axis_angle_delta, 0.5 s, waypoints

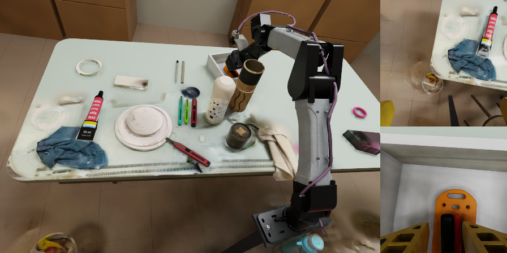R 589 -362 48, 49 18 -85, 22 -97 -7, 30. L 276 346 323, 50 2 -86, 1 -100 -1, 94. Camera -54 94 609, 54 -28 -79, -29 -95 13

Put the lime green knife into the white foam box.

right position: -1.0 2.4 8.5; rotation: -0.11 -0.13 -0.99 2.5; gripper: 2.0
left position: 0.0 0.0 0.0
